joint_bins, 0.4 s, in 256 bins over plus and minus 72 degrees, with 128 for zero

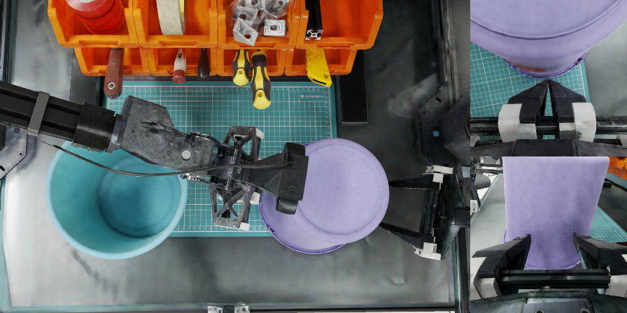R joints 89 18 67 -79 83 168, -138 -267 86, 18 97 -14, 98 -16 12, 60. L joints -12 22 2 3 41 -5, -109 -49 96, -8 -43 -90, -98 17 1, 0. Camera -181 4 782, 18 -3 -98, -1 -100 2

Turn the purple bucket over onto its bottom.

122 128 129 122 128 129 254 128 133 120 127 132 129 0
